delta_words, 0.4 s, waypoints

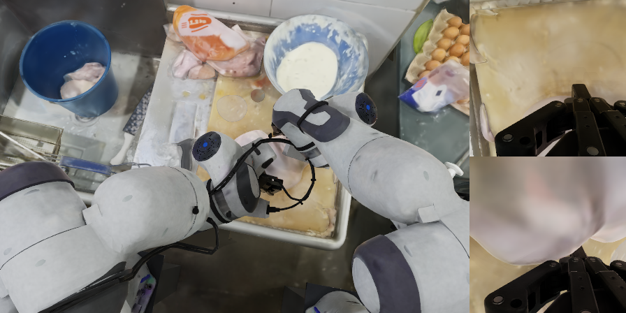R 121 1031 333, -43 89 14, -88 -45 16, 1. L 98 1027 163, 46 88 -13, -87 48 15, 1. Camera 1345, 0 97 25, 100 0 0

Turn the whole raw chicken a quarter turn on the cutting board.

R right 7 up 37 away 2 tipnear 2 ccw 2 tipleft 2 close 1 L left 12 up 39 near 11 tipaway 2 ccw 1
